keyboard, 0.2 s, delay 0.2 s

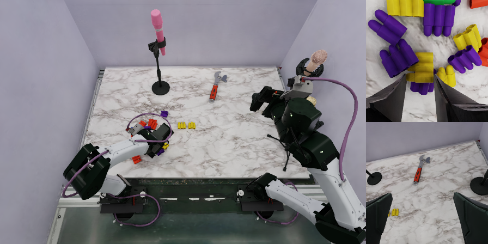R 291 544 420, 3 15 99, 98 18 -6, 87. L -138 911 387, -26 85 46, 65 -20 74, 36. Camera 947, 0 86 51, 100 0 0

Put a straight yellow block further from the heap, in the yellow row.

L> r20 s1 x15
